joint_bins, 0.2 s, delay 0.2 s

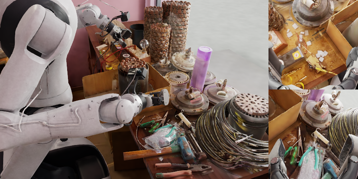R joints -126 -63 115 -126 -81 -33 3, 353 -288 196, 85 44 -29, 52 -77 36, 103. L joints 86 -51 -83 -125 48 -6 -54, 440 198 225, 69 -42 -59, -54 -84 -3, 119. Camera -19 -911 720, 33 75 -57, 91 -41 -1

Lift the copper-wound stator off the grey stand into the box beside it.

132 137 118 139 102 138 93 197 116 132 134 134 117 109 124 241
